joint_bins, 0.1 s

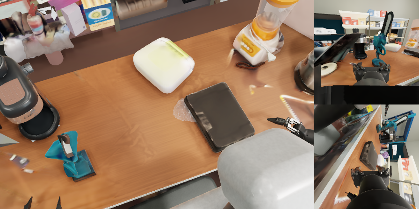R joints -5 -54 -74 125 -44 39 34, 233 -362 90, 71 54 -45, 36 27 89, 89. L joints 93 -68 -103 -119 -23 32 77, 293 448 123, 88 -37 -29, -39 -92 -1, 89. Camera 14 179 1172, 39 -16 -91, -39 -92 0

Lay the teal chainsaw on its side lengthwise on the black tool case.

128 128 128 128 128 128 128 254 128 122 128 125 128 127 128 255
